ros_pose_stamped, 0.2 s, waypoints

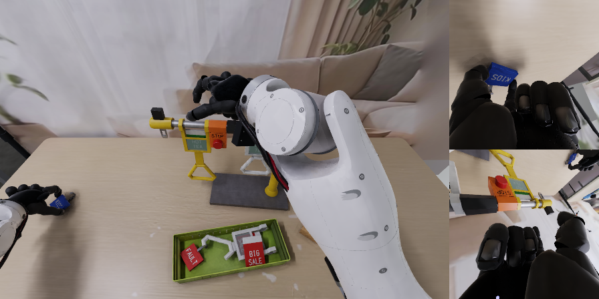R 534 51 361, 8 86 -50, -100 9 0, 44, tips -23 -122 204, -1 -180 209, -4 -123 119, -5 -129 104, 21 -117 96. L 501 554 12, 23 -27 -94, 81 59 3, 53, tips -31 124 206, -7 185 200, -4 127 108, 4 136 94, 15 128 80. Camera 162 -9 622, 70 1 -72, 0 -100 -1
right_pose: {position: {x: 0.5345, y: 0.0506, z: 0.3609}, orientation: {x: -0.584, y: 0.640, z: 0.337, w: 0.369}}
right_gripper: {position: 0.0438}
right_thumb: {thumb_x: -0.0227, thumb_y: -0.1218, thumb_z: 0.2037}
right_index: {index_x: -0.0015, index_y: -0.1800, index_z: 0.2090}
right_middle: {middle_x: -0.0037, middle_y: -0.1231, middle_z: 0.1194}
right_ring: {ring_x: -0.0047, ring_y: -0.1288, ring_z: 0.1038}
right_little: {little_x: 0.0205, little_y: -0.1174, little_z: 0.0964}
left_pose: {position: {x: 0.5006, y: 0.5539, z: 0.0117}, orientation: {x: 0.450, y: 0.875, z: -0.068, w: 0.166}}
left_gripper: {position: 0.0529}
left_thumb: {thumb_x: -0.0314, thumb_y: 0.1236, thumb_z: 0.2064}
left_index: {index_x: -0.0073, index_y: 0.1849, index_z: 0.2003}
left_middle: {middle_x: -0.0040, middle_y: 0.1274, middle_z: 0.1075}
left_ring: {ring_x: 0.0043, ring_y: 0.1361, ring_z: 0.0940}
left_little: {little_x: 0.0148, little_y: 0.1279, little_z: 0.0801}

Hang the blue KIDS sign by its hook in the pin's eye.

right_pose: {position: {x: 0.5345, y: 0.0504, z: 0.3607}, orientation: {x: -0.584, y: 0.640, z: 0.337, w: 0.369}}
right_gripper: {position: 0.0464}
right_thumb: {thumb_x: -0.0219, thumb_y: -0.1221, thumb_z: 0.2036}
right_index: {index_x: -0.0010, index_y: -0.1794, index_z: 0.2087}
right_little: {little_x: 0.0206, little_y: -0.1174, little_z: 0.0964}
left_pose: {position: {x: 0.4948, y: 0.5427, z: 0.0380}, orientation: {x: 0.449, y: 0.875, z: -0.062, w: 0.169}}
left_gripper: {position: 0.0083}
